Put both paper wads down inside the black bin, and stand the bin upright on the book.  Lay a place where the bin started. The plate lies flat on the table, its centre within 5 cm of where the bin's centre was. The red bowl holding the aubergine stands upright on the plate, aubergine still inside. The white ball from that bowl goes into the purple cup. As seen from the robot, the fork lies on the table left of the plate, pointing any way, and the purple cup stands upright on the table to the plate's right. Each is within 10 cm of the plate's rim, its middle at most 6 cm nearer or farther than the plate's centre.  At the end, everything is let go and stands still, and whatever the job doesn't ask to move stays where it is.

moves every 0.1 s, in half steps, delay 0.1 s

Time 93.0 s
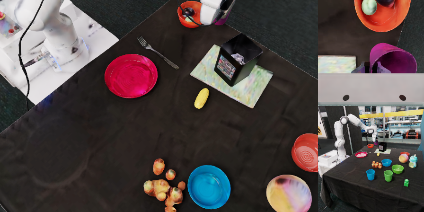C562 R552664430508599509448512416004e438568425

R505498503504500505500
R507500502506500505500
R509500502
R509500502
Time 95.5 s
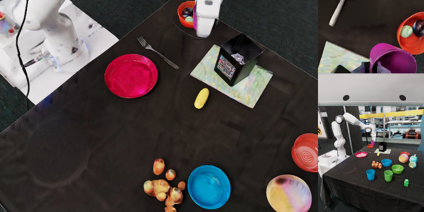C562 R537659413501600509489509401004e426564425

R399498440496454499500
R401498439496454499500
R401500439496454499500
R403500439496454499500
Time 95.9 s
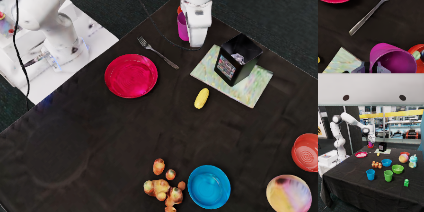C562 R525659404499600508512509401004e418563426

R403500439495452497500
R402500437493452498500
R402500437494452500500
R402500437494452500500
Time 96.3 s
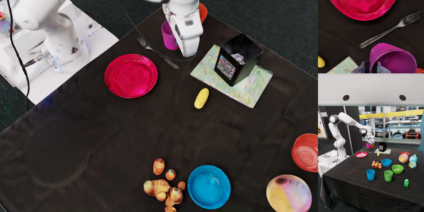C562 R514660395498600509535509407004e412562427

R403500439494452500500
R403500439494450500500
R403500439494450500500
R406500440494450500500
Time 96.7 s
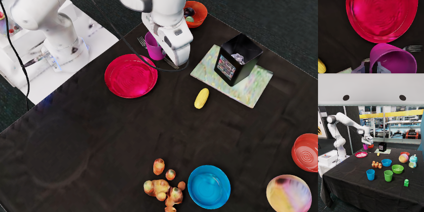C562 R502660385495600507557509418004e405562428

R406500440496452501500
R406500442496452501500
R408502441496452501500
R409502443496450501500
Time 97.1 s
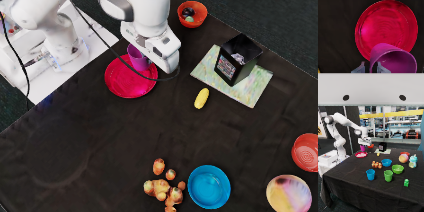C562 R491660375493600506575509434004e400563428

R410502443498450501500
R411502445498450501500
R411504445498452501500
R411504445498452501500
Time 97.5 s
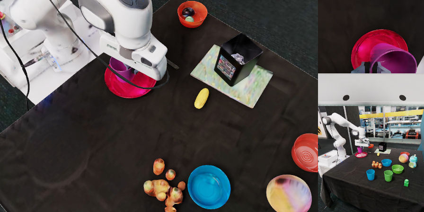C562 R479661366491599504588510454004e395563428

R414510446498450501500
R416514447501448502500
R424528453501448502500
R433538461501450502500
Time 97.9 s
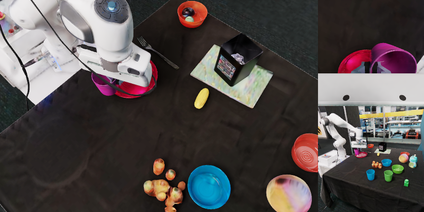C562 R468662356489599503597512477004e392564428

R453534476498462501500
R468540482498476499500
R480544487495486497500
R484548488495492497500
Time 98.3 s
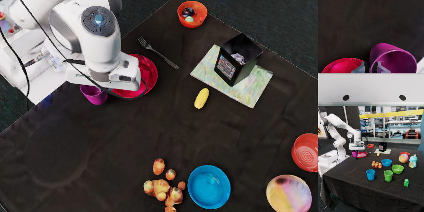C562 R461666352487599503599513494004e391564427

R486548487495496497500
R488542489495496497500
R491538490496496499500
R493534492496496499500
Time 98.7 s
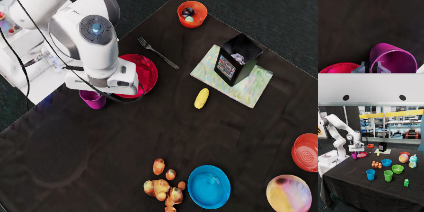C562 R459671351487599503599513496004e392564426

R494534493495498497500
R496534495493498498500
R494534495495498497500
R495528497495496497500
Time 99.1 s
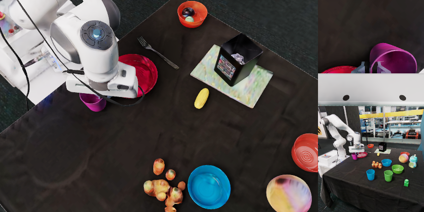C562 R459674350487599503599513496004e394563424

R495520497495498497500
R497516497495498497500
R497512497495498497500
R497512497495498497500
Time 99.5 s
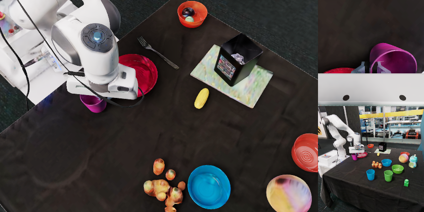C562 R458675350487599503599513496004e396563424

R497512497495498497500
R498510499
R501508502498498499520
R503504503498498501520
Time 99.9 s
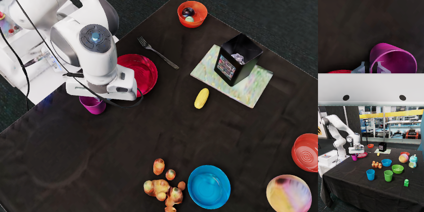C562 R458677350488599501599512496007e395563423

R503500503498500501513
R503498503
hold
hold
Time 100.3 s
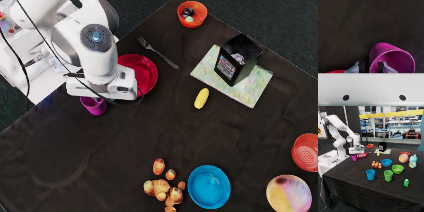C562 R458677350488599500599512498023e395563423

hold
hold
hold
hold
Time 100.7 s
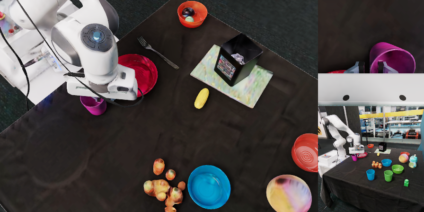C562 R458677350488599500599512496023e395563423

hold
R502482501
R504466501
R509432504
R515404508
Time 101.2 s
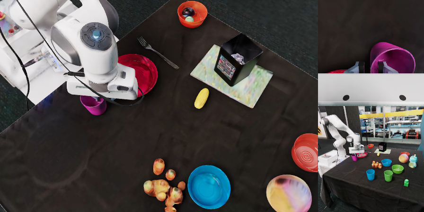C562 R459676350488599500599512496023e394563424

R528392523502500501521
R538392539502502499521
R548416559502504499511
R556440571503508497500
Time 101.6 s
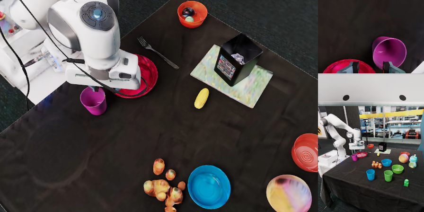C562 R462662352488599498599512496043e388565428

R559468581504510499500
R557488583506510498500
R556500586506510498500
R554508586506510498500
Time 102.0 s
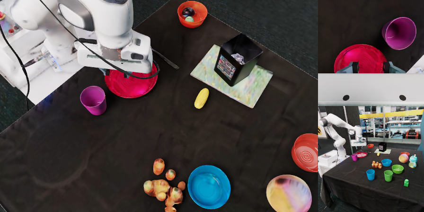C562 R471657362490599498599510492044e385565430

R554510586506510498500
R556512586503510497500
R558514585503510497500
R560516585503510497500
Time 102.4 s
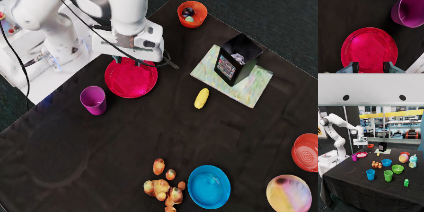C562 R479658374490600498599509488044e386565429

R559518583503510497500
R561520580503510497500
R563522580503510497500
R565522579503508497500
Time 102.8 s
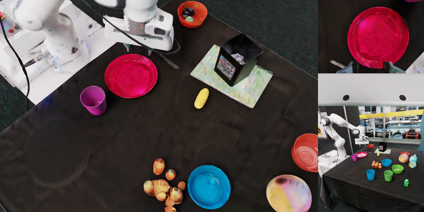C562 R486660385492600498598507483044e388565429

R565522581504508499500
R565522581504510499500
R567522580506510498500
R571520579506510498500
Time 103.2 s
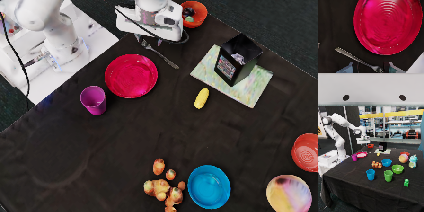C562 R494662397494600498598505480044e391564429

R573520579504510499500
R573520579504510501500
R573520581504510501500
R573522581504510501500
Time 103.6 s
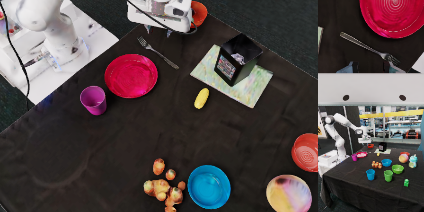C562 R502664408496600498597503475044e397563429

R576522582506510500500
R576522582506510500500
R576522584506510500500
R575524585504510501500
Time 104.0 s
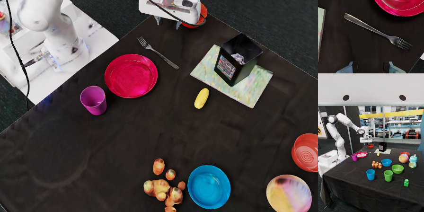C562 R510665419498600498596501471044e405562429

R575524585504508501500
R575526587506508500500
R575528587507508502500
R570528582507508502500
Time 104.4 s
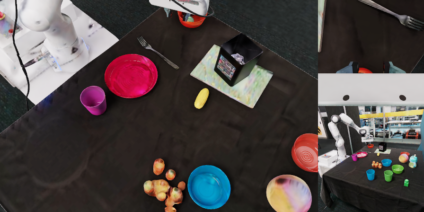C562 R518667430500600497595499468044e413562429

R558526564507506502500
R552528556507506502500
R545528547505506503500
R539528543505506503500
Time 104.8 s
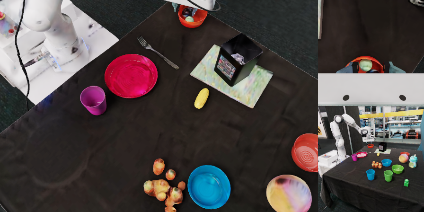C562 R525670438500600498594499465044e420563430

R535526540505504503500
R531524537
R527524530502502501500
R524526526502504501500
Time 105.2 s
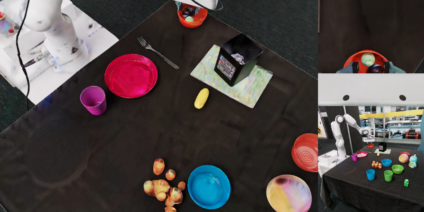C562 R528672442500600499593499463044e425564430

R521528521
R520528519
R520526517502502501500
R517520516
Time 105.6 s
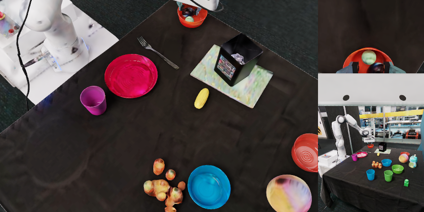C562 R529674444500600499592499461044e427565430

R515516515
R512512513
R512512513
R512512513
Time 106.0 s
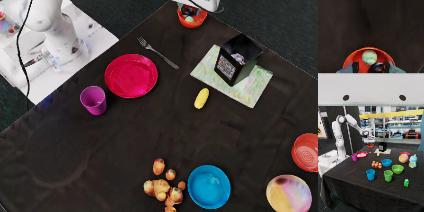C562 R530675444501600499592499460044e429565430

R512510511
R510508505
R506504500
R503502497
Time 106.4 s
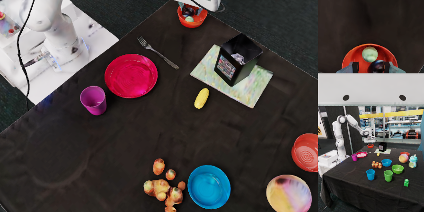C562 R531676446500600500592500461044e431566430

R499498496
R497498497
R496498499
R496498499
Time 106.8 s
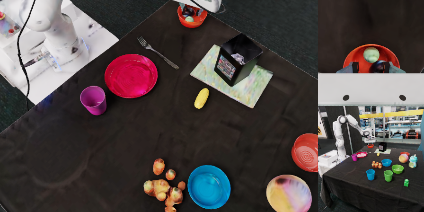C562 R532677446500600500592500460044e431566430

R496498499
R496498499
R496498499
R496498499
R496498499
R496508499
R496518499
R496528499
R496536499
R500542500
R502546499
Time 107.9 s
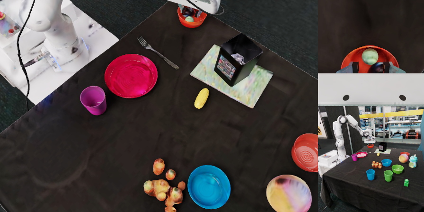C562 R531679446500600500592500460044e432566430

R502544499
R504542499
R504536499
R504532499
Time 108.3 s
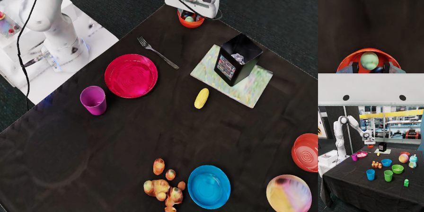C562 R531684446500600501592501460044e435567430

R501526498
R501520498
R501514498
R501512498
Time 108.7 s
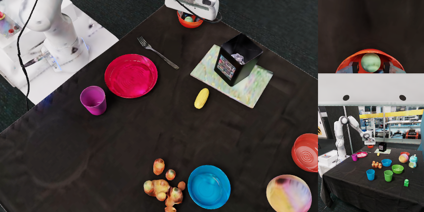C562 R531686446500600501592501461044e437568430

R501510498
R501510498
R501510498498502499495
R500508500498502501495
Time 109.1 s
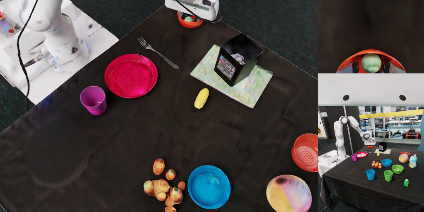C562 R531687446500600501592500461043e437568429

R500504500500500500492
R500500500500500500492
R502498499500500500492
R502498499500500500492
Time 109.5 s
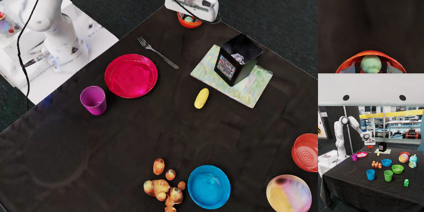C562 R531688446500600500592500460035e438568429

R500498500500500500495
R500498500500500500495
R500486500500500500506
R500474500
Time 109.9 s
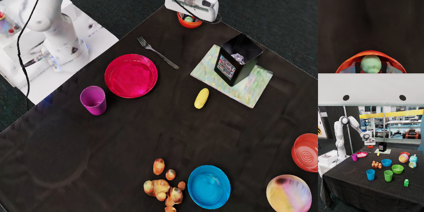C562 R531688446500600500592500460035e438568429

R500448500
R500426500
R496408499
R492400500
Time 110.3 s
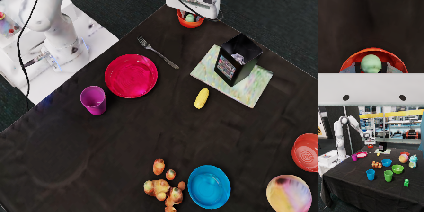C562 R532683446501600499592499460035e435567430

R488412503
R487428506
R488454508504498505500
R488472508506498505500
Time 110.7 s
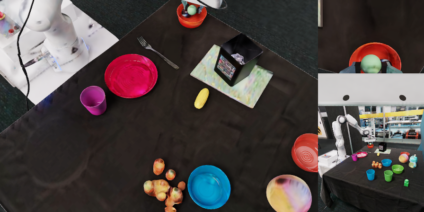C562 R533672445502600498591497460035e429565430

R490484507506498505500
R490488507506498505500
R490490507506498505500
R490490507506498505500
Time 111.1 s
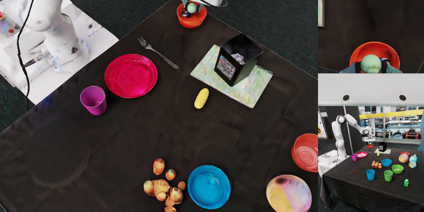C562 R532671445502600498591497459035e428565430

R492488507504498505500
R495490504
R499492502
hold
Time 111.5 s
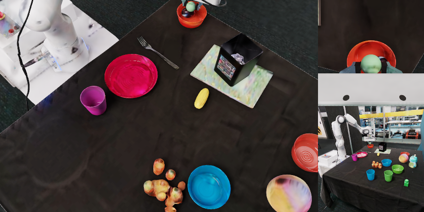C562 R531670446500600500592500460035e427565430

hold
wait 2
R490502486
R480500475
R462496455
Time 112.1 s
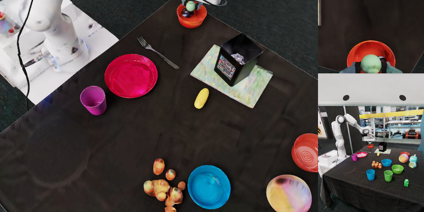C562 R531669445500600500592500460035e426564430

R445494439
R432492430
R424488424
R422488425
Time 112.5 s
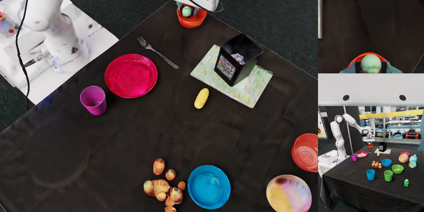C562 R526669437499600500592501460035e421563430

R420488425499502496500
R421490427
R421490427
R421490429
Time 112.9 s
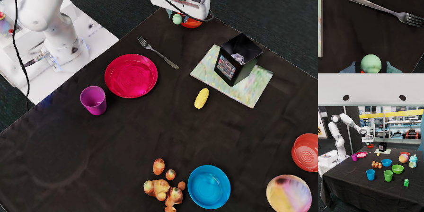C562 R517667426499600500592501460035e412562430

R423490429501502498500
R423490429
R423490429
R426492430
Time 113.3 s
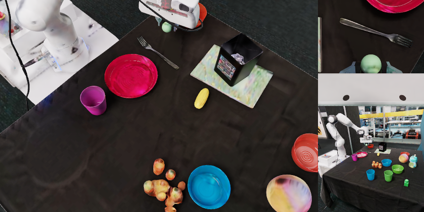C562 R507666415499600500591501459035e402562430

R426492430499502496500
R425492428
R424492426
R424492426
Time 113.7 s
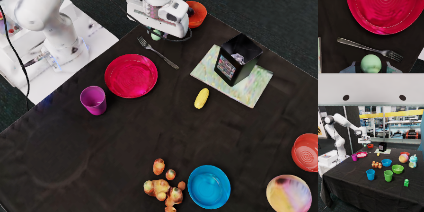C562 R498664405499600502590502457035e394563431

R424492426
R427492427
R427494427
R427494427496500499500
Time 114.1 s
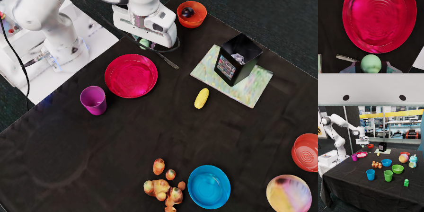C562 R489663394499600502590501457035e387565432

R429494427
R429494429
R429496429
R429496429
